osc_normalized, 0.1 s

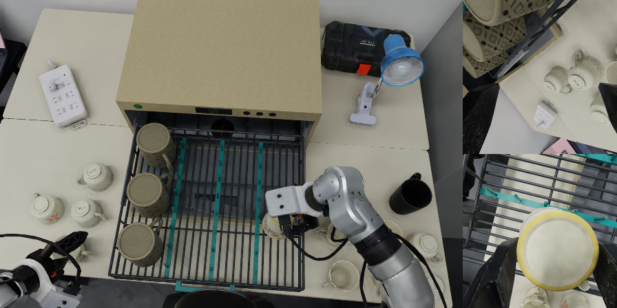R 271 -109 205, -15 44 -88, 96 26 -3, 54. L 180 295 206, 59 -28 -76, -52 59 -62, 81. Camera 78 -20 958, 40 3 -92, 7 -100 0

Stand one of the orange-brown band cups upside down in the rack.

[-0.005, -0.003, -0.002, -0.007, 0.004, 0.000, 0.06, -0.002, 0.040, -0.070, 0.099, 0.054, 0.004, -0.97]
